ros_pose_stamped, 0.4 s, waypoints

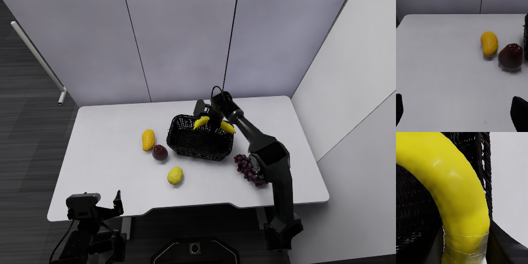R 454 -107 146, 30 4 -95, 90 -34 27, 33. L 123 297 226, 86 5 -51, 2 -100 -5, 100. Camera -103 0 925, 55 -4 -84, -6 -100 0
right_pose: {position: {x: 0.4544, y: -0.1069, z: 0.1460}, orientation: {x: 0.806, y: 0.571, z: 0.135, w: 0.070}}
right_gripper: {position: 0.0332}
left_pose: {position: {x: 0.1234, y: 0.2971, z: 0.2261}, orientation: {x: -0.868, y: 0.004, z: -0.495, w: 0.029}}
left_gripper: {position: 0.0998}

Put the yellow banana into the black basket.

right_pose: {position: {x: 0.4499, y: -0.0751, z: 0.1503}, orientation: {x: 0.794, y: 0.584, z: 0.149, w: 0.080}}
right_gripper: {position: 0.0000}
left_pose: {position: {x: 0.1235, y: 0.2970, z: 0.2261}, orientation: {x: -0.868, y: 0.004, z: -0.495, w: 0.029}}
